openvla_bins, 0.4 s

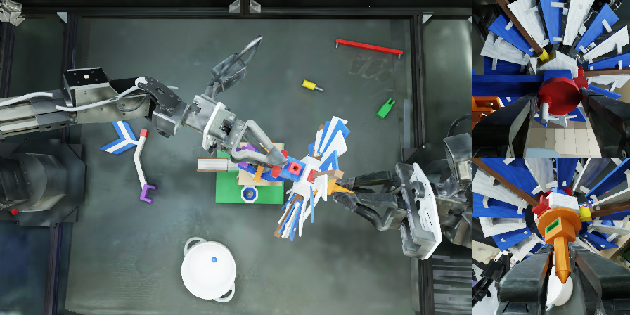R 153 51 422, -96 -21 19, 28 -57 77, 13. L 59 8 424, 91 41 -1, 3 -9 -100, 42. Camera 694, -2 -9 -100

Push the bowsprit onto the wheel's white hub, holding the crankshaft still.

128 130 128 127 129 126 114 128 128 128 128 128 128 0
